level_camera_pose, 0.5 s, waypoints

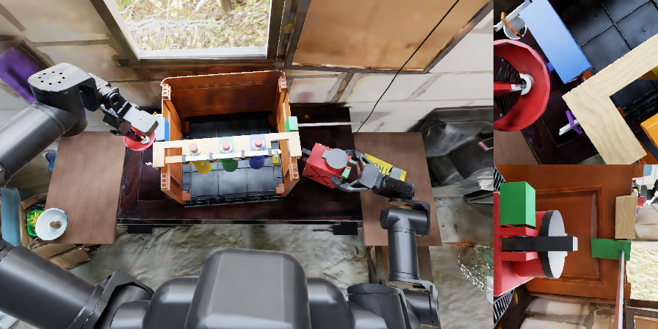R 291 902 263, -89 13 44, 44 -2 90, 88. L -342 789 325, 1 100 -6, -50 -5 -86, 5. Camera 1049, -1 96 28, 100 1 0
R573725316411513544544498590088 L415697331501600494450495414005

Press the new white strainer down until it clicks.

R565726310434504575575499566047 L402685323501600497449498414053
